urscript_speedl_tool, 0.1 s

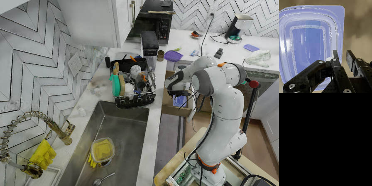R 304 991 801, -1 100 0, -98 -1 19, 21. Camera 872, 0 76 65, 100 0 0

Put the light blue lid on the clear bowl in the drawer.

speedl(in_tool([0.000, -0.005, -0.055, 0.01, 0.03, -0.01]), a=5)
rq_move(175)
